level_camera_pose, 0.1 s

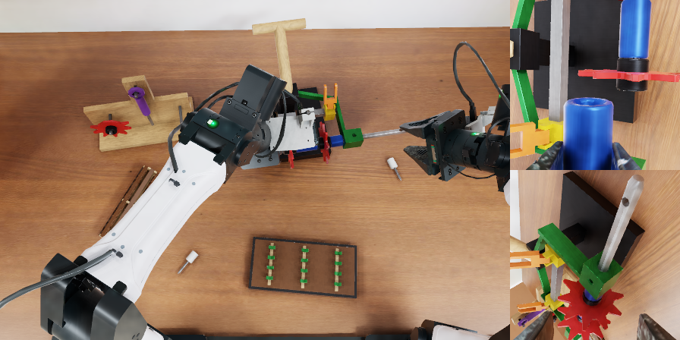R 263 683 334, -52 68 51, 28 71 -65, 41. L 13 681 342, 28 85 45, 14 43 -89, 22. Camera 881, -2 93 37, 100 2 0
R566671333448568551528571435041 L503670336528585545514543411022

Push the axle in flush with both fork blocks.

R571673337457574552518563425042 L503675335524586544513543410011
